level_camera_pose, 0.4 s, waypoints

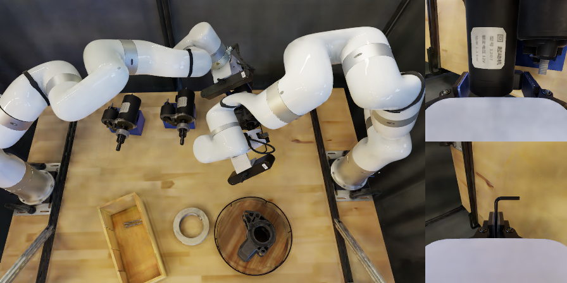R 164 905 441, 68 62 40, -64 76 -9, 3. L 92 903 640, 48 87 -10, -87 46 -16, 77. Camera 998, -1 90 43, 100 1 0
R541726360568562540436576491003 L523726410548587490413546484077

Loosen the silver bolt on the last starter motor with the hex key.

R541726359568561540436577491000 L523725410549587491413547485036
